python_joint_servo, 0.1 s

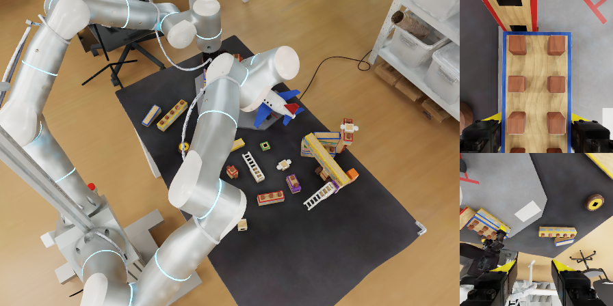R joints 33 -65 -2 63 11 23 103, 639 160 230, -27 66 -71, -93 -38 0, 45. L joints -9 -51 28 70 27 30 25, 728 343 38, 1 0 -100, -50 -86 0, 63. Camera 181 -611 1260, 28 41 -87, 83 -56 0
right.servo_j([0.581, -1.133, -0.039, 1.095, 0.184, 0.407, 1.791])
right.gripper.move(0.045)
left.servo_j([-0.162, -0.885, 0.488, 1.228, 0.470, 0.528, 0.428])
left.gripper.move(0.063)

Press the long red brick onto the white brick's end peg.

right.gripper.move(0.046)
left.servo_j([-0.162, -0.884, 0.487, 1.231, 0.470, 0.532, 0.429])
left.gripper.move(0.023)
